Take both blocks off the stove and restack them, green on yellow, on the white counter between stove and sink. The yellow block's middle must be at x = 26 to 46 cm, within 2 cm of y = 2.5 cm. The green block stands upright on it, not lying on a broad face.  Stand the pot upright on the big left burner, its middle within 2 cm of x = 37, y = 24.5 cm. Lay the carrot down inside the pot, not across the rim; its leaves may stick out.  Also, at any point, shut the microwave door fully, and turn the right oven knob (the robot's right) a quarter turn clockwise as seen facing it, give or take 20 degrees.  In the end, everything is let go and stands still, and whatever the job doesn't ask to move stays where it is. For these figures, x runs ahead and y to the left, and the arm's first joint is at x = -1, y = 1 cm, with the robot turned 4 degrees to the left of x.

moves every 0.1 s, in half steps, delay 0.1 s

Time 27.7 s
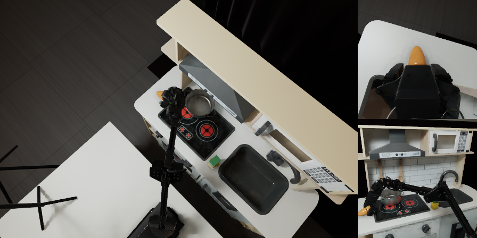C572 R486744355466584542446519418050

hold
hold
R500500500500500500476
R500502500500500500476
R500500500500500500486
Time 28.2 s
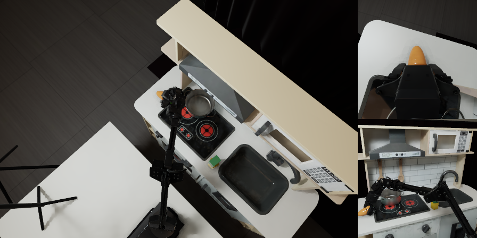C572 R486744355466584542446519418039

R500500500500500500490
R500500500500500500490
R500500500500500500490
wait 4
R500478500
R502456499
R515432496500514500490
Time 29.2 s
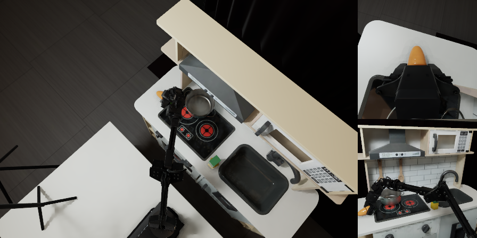C572 R486742355466584542446519418037

R528414494502530499490
R541428491502546501490
R546450487505558503490
R548470487505562503490
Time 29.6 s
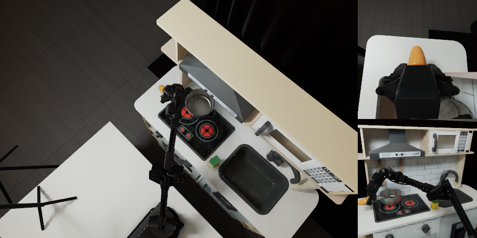C572 R490730354475584548426516434037

R545482483503560503490
R545484483503558503490
R545482483503560503490
R541484484503560503490
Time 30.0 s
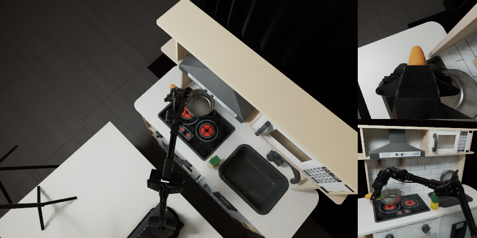C572 R498729351495583555404512474037

R537486485503558503490
R536484486501556504490
R534484487501556504490
R537490485499558504490
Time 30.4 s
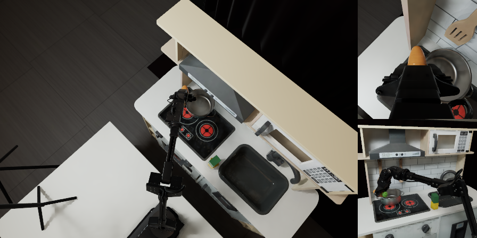C572 R507728349516583553402507519037

R539496483497560503490
R546496485499562502490
R548500485499562504490
R544518486497558505490
